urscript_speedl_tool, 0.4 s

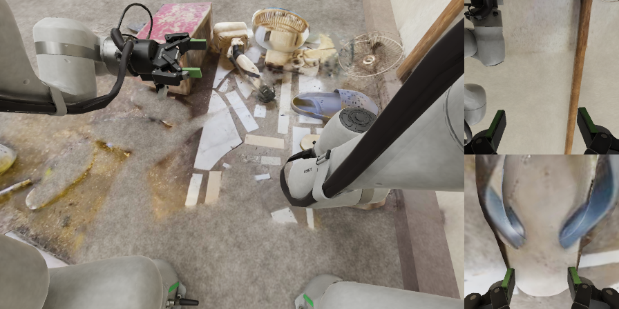R 214 688 238, 0 100 0, -17 0 -99, 66. L -78 367 432, 100 -1 -8, 8 4 100, 91. Camera 700, -4 90 44, 100 4 0

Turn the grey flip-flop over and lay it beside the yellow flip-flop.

speedl(in_tool([0.001, -0.001, -0.002, 0.00, 0.00, 0.00]), a=5) # right
rq_move(1) # right
speedl(in_tool([0.000, 0.000, 0.000, 0.00, 0.00, 0.00]), a=5) # left
rq_move(0) # left
